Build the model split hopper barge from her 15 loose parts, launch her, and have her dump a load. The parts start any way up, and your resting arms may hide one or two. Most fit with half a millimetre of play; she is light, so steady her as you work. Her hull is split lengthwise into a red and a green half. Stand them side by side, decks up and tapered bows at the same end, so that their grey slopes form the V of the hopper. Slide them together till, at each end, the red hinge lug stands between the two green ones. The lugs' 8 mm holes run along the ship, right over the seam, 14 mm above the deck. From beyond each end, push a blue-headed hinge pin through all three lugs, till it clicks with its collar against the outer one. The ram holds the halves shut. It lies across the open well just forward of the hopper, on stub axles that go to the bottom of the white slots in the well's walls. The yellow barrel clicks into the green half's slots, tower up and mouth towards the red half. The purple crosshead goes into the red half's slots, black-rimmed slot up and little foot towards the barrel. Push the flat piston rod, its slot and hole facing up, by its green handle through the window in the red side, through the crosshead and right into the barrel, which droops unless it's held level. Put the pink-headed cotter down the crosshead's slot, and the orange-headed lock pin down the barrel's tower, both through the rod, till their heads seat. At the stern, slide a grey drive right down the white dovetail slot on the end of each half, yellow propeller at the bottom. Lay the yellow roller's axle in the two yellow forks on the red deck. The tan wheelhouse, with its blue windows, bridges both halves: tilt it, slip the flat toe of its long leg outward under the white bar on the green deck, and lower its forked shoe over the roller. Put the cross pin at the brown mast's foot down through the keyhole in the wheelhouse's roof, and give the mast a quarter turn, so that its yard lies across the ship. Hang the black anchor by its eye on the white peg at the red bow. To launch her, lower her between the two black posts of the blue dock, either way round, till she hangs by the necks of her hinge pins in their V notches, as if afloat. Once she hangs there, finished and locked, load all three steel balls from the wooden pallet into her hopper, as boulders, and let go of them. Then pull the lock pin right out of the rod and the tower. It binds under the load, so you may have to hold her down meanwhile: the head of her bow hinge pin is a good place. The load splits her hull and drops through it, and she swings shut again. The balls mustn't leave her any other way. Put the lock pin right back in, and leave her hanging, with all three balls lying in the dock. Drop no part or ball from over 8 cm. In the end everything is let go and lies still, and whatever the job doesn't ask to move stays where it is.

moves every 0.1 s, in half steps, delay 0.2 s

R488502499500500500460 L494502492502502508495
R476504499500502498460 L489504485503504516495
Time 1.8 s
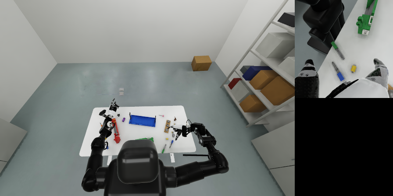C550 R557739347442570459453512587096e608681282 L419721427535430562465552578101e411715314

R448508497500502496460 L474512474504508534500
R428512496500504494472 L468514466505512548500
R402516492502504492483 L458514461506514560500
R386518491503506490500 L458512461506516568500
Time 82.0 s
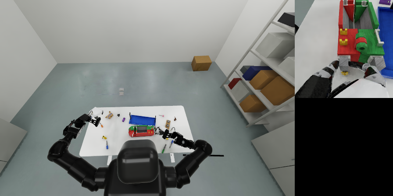C550 R523767361416554490491503600023e597691305 L392734389509598519538479590030e375671292

hold
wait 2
R504490500
R510482501
R516460505
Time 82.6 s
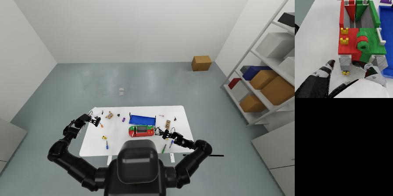C550 R523767361416554490491504599031e597690305 L392734389509598519538479590030e375671292

R518442507500500498500
R495418522497498488490
R470402534493494482490
R427412550496488474500
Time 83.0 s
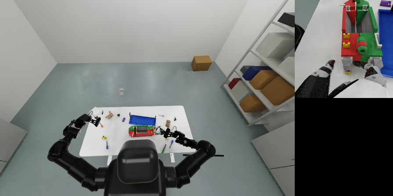C550 R526760361418555488490508599031e598684303 L392734389509598519538479590030e375671292

R406444560496486464500
R384474559501484458500
R380490559503484456500
R398516538502486466500
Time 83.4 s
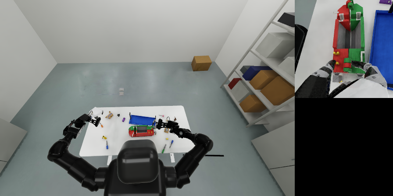C550 R516749369430568480488516598027e592675309 L392734389509598519538479590030e375671292

R418534527505490476500
R455542509503494488500
R474534498
R494522498
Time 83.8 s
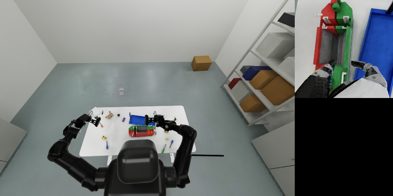C550 R497752379451584478486517597027e570673324 L392734389509598519538479590030e375671292

R498508500
hold
hold
hold
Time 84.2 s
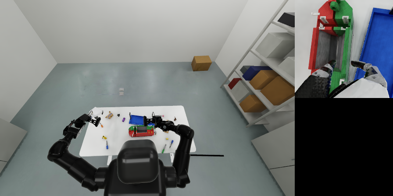C550 R495755379452585477485517597027e567675325 L392734389509598519538479590030e375671292

hold
R496512498
R492522496
R490532493
R488538493
R490532493
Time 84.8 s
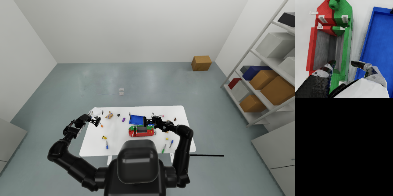C550 R494758378452585478485517597027e566677326 L392734389509598519538479590030e375671292

R492524494
R496510498
R498504500
R500500502500500498476
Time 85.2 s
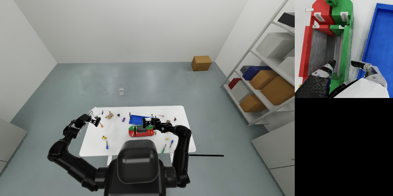C550 R493763378452585478485517597027e565680327 L392734389509598519538479590030e375671292

R500500500500500498476
hold
hold
R500500500500500500495
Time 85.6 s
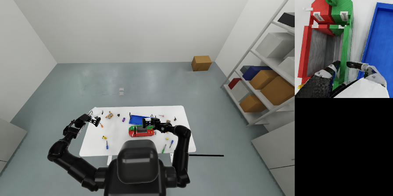C550 R493764378452585478485517597009e564680327 L392734389509598519538479590030e375671292

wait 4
R498500498498498500495
R498502498498494502495
R498502494494494502495
R500500492492498500495
R500500494494500500495
hold
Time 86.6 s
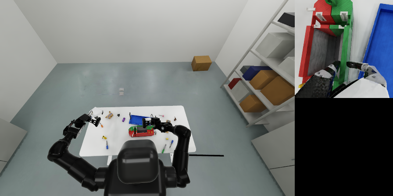C550 R493764377452584474482520596010e564680327 L392734389509598519538479590030e375671292

hold
hold
hold
R498500498500500500526
R498500498500500500526
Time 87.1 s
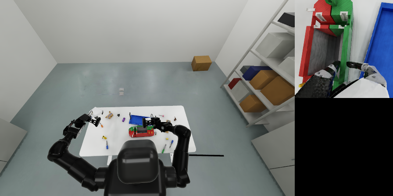C550 R493764377453584473482521596010e564680327 L392734389509598519538479590030e375671292

R498500498500500500516
R500500502500500500505
hold
hold
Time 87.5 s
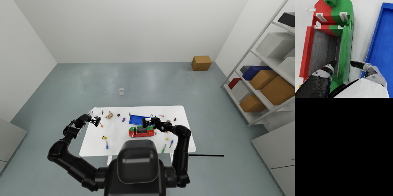C550 R493764376453584472482521596024e564680327 L392734389509598519538479590030e375671292

hold
R504490502
R506480502
R520460503502498500500
R530444500504496498500
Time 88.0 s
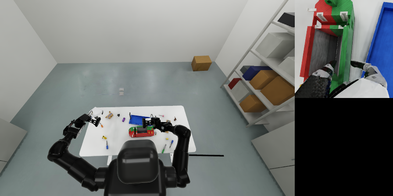C550 R493764376453584472482522596025e564680327 L392734389509598519538479590030e375671292

R565448486508486496508
R590456469514476495508
R615472461516472493505
R615478457518468493500
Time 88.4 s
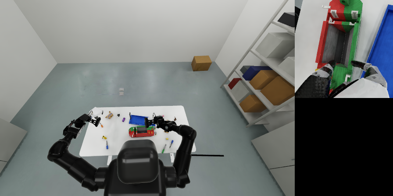C550 R501755373457586471473519595028e572673322 L392734389509598519538479590030e375671292

R619488453521464491500
R617488453521462491500
R615492455521460491500
R615494457523460491500
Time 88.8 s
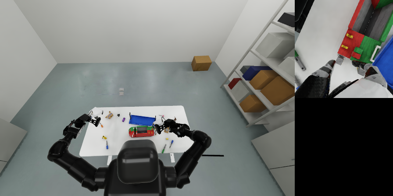C550 R521753364469591472452511587030e587668312 L392734389509598519538479590030e375671292

R615504455523462491500e555508421
R615510455521464491500e547512425
R611536453517468491500
R605554456516472493500
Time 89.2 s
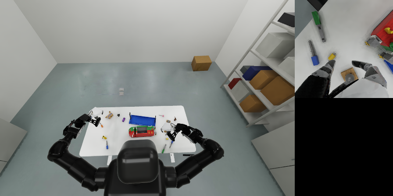C550 R543753353484597480427502568030e599667297 L392734389509598519538479590030e375671292

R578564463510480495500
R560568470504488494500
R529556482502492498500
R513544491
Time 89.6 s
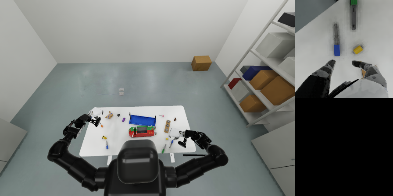C550 R564764345493599490413499550030e604671290 L392734389509598519538479590030e375671292

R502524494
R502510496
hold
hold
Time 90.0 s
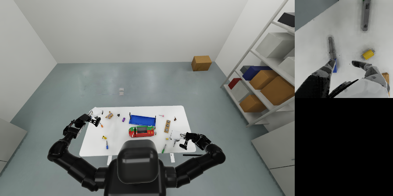C550 R566770343494599490412499548030e603674292 L392734389509598519538479590030e375671292

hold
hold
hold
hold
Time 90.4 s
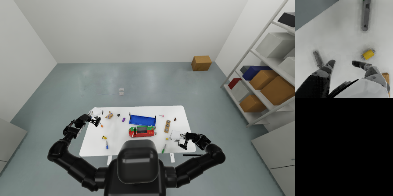C550 R567771343494599490412499548030e603674292 L392734389509598519538479590030e375671292

R512496503502500498500
R523494509504500496500
R547486523510502493500
R564478532519502489500
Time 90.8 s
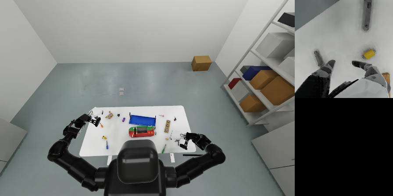C550 R567771343494599490412499548030e603674292 L392734389509598519538479590030e375671292

R574482535521502489500
R574490537519502491500
R547512521508500494500
R518528505
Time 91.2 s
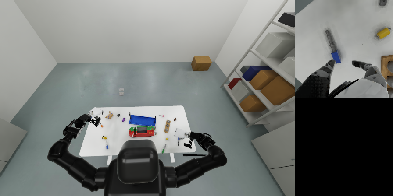C550 R580767350501600503412499548030e604673290 L392734389509598519538479590030e375671292

R500520498e502516504
R500508498e504508494
R504506494
R504502496
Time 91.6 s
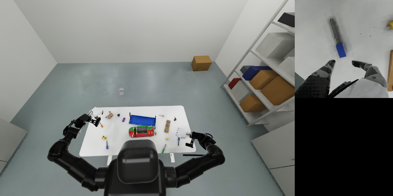C550 R584770352502600505412499547030e604676291 L392734389509598519538479590030e375671292

hold
hold
hold
hold
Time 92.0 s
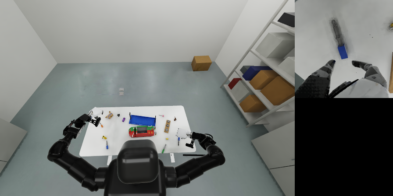C550 R584771351502600505412500548030e604676291 L392734389509598519538479590030e375671292

hold
R500512502502502500500
R502522502
R500536498
R500542498498502500500
R498536496
